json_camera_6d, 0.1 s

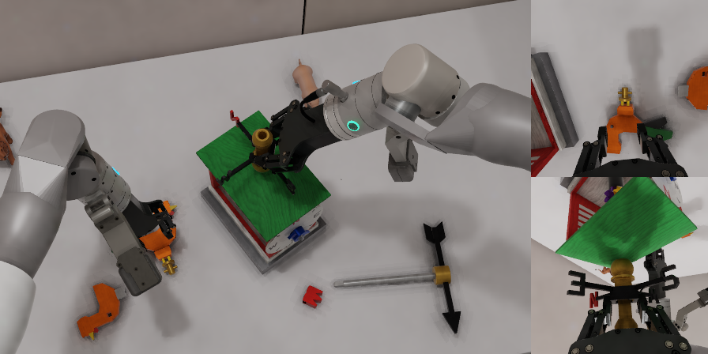R 1 -38 907, -64 21 74, -14 91 -38, 31. L -164 91 1036, 26 45 86, -87 49 1, 37. Camera 1065, 0 -39 -92
{"right": {"position": [0.001, -0.038, 0.907], "rotation": [0.759, 0.351, 0.549, -0.143, 0.912, -0.385], "gripper": 0.031}, "left": {"position": [-0.164, 0.091, 1.036], "rotation": [0.411, 0.752, -0.516, -0.874, 0.486, 0.012], "gripper": 0.037}}

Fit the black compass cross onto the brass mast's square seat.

{"right": {"position": [0.002, -0.034, 0.915], "rotation": [0.763, 0.352, 0.542, -0.144, 0.910, -0.389], "gripper": 0.014}, "left": {"position": [-0.164, 0.091, 1.036], "rotation": [0.411, 0.752, -0.515, -0.874, 0.485, 0.011], "gripper": 0.038}}
